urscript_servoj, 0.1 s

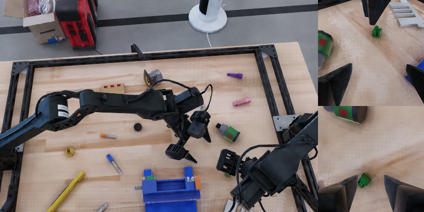R joints 37 88 45 -51 18 -29, -84 -260 44, 29 12 -95, -37 -90 -23, 40. L joints 8 147 117 -23 37 33, -17 -153 43, -52 -56 -65, -77 64 8, 80. Camera -271 -10 904, 44 -3 -90, -8 -100 -1
servoj([0.6437, 1.5384, 0.7809, -0.8968, 0.3063, -0.5006]) # right
rq_move(128) # right
servoj([0.1360, 2.5662, 2.0336, -0.4055, 0.6409, 0.5775]) # left
rq_move(0) # left

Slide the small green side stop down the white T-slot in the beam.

servoj([0.7642, 1.6611, 0.8580, -0.9789, 0.4315, -0.6300]) # right
rq_move(129) # right
